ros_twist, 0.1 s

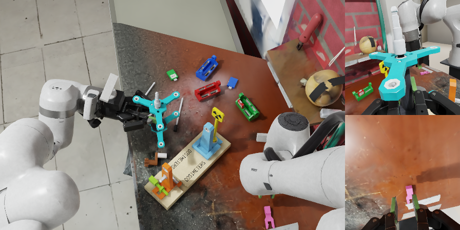R 330 -307 78, -14 4 -99, -25 -97 0, 31. L 581 -45 219, -50 -87 0, -87 50 0, 22. Camera 2 62 1208, 50 -13 -86, -25 -97 0

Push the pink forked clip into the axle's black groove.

right_twist: {linear: {x: -0.037, y: -0.012, z: -0.030}, angular: {x: 0.01, y: 0.01, z: 0.14}}
right_gripper: {position: 0.032}
left_twist: {linear: {x: 0.000, y: 0.000, z: 0.000}, angular: {x: 0.00, y: 0.00, z: 0.00}}
left_gripper: {position: 0.000}
